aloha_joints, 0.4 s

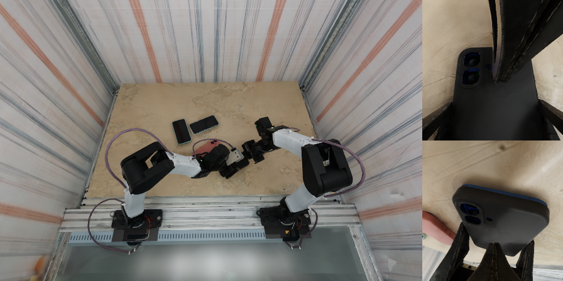R joints 14 94 50 -39 -33 76, 249 -145 41, -4 56 -83, -87 -43 -25, 0. L joints -59 113 53 19 5 4, 239 -111 14, 32 -68 -66, -90 -43 0, 75. Camera -114 -2 849, 50 0 -87, -1 -100 0
[-1.026, 1.979, 0.926, 0.330, 0.082, 0.067, 0.81, 0.252, 1.633, 0.870, -0.686, -0.583, 1.325, 0.00]

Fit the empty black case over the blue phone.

[-1.023, 2.007, 0.921, 0.385, 0.093, 0.058, 0.63, 0.281, 1.699, 0.823, -0.624, -0.498, 1.383, 0.00]
